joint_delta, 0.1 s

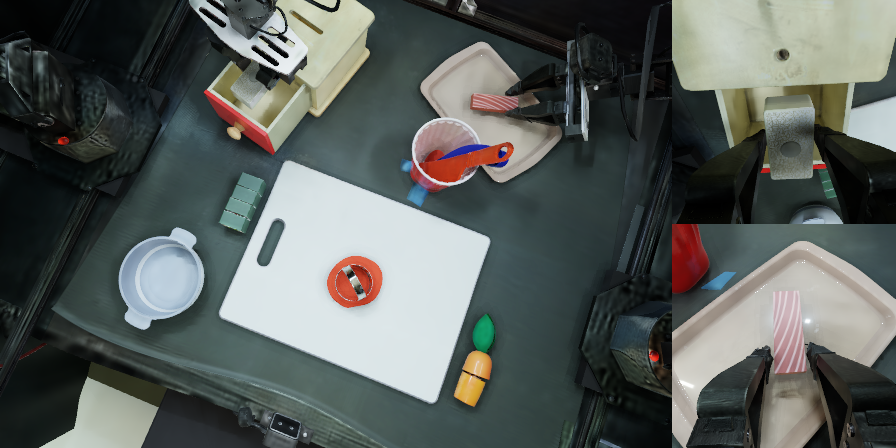R joints -67 26 26 72 59 -134, 290 -150 33, -23 79 -57, 96 27 -1, 24. L joints 30 -9 31 0 66 -46, 140 221 126, 1 -1 -100, -27 -96 1, 35. Camera -100 15 697, 14 4 -99, 37 -93 1

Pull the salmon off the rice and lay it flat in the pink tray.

R501519503511491478494 L501532538499435500465
